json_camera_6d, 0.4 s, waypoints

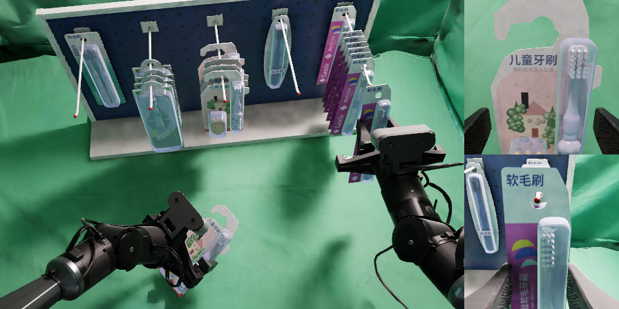R 232 -46 762, -10 -73 68, 99 -11 3, 40. L -66 166 841, 49 13 86, 61 65 -45, 83. Camera 908, -2 -49 -87
{"right": {"position": [0.232, -0.046, 0.762], "rotation": [-0.056, -0.678, -0.733, 0.994, -0.110, 0.026], "gripper": 0.040}, "left": {"position": [-0.066, 0.166, 0.841], "rotation": [0.619, -0.749, -0.235, 0.613, 0.649, -0.451], "gripper": 0.083}}

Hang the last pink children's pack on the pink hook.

{"right": {"position": [0.232, -0.046, 0.762], "rotation": [-0.056, -0.677, -0.733, 0.994, -0.109, 0.025], "gripper": 0.028}, "left": {"position": [-0.038, 0.090, 0.800], "rotation": [0.255, -0.747, -0.614, 0.811, 0.511, -0.285], "gripper": 0.071}}
